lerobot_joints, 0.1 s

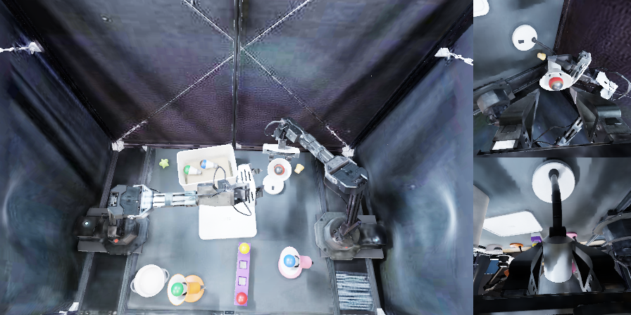R joints -55 21 -9 24 105 43, 245 -188 168, -58 6 -81, -12 -99 2, 36. L joints 5 20 -22 37 59 173, 158 -102 280, 55 -49 -67, 82 18 54, 52. Camera -219 6 1230, 44 -1 -90, 2 -100 3
{"right_j1.pos": -55.3, "right_j2.pos": 21.2, "right_j3.pos": -9.0, "right_j4.pos": 23.7, "right_j5.pos": 104.5, "right_j6.pos": 43.0, "right_grip.pos": 57, "left_j1.pos": 4.8, "left_j2.pos": 20.2, "left_j3.pos": -21.7, "left_j4.pos": 36.8, "left_j5.pos": 58.9, "left_j6.pos": 172.9, "left_grip.pos": 83}

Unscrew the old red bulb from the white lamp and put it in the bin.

{"right_j1.pos": -57.4, "right_j2.pos": 16.6, "right_j3.pos": -3.3, "right_j4.pos": 28.4, "right_j5.pos": 98.7, "right_j6.pos": 50.9, "right_grip.pos": 0, "left_j1.pos": 5.0, "left_j2.pos": 20.4, "left_j3.pos": -21.9, "left_j4.pos": 36.7, "left_j5.pos": 58.8, "left_j6.pos": 172.8, "left_grip.pos": 83}
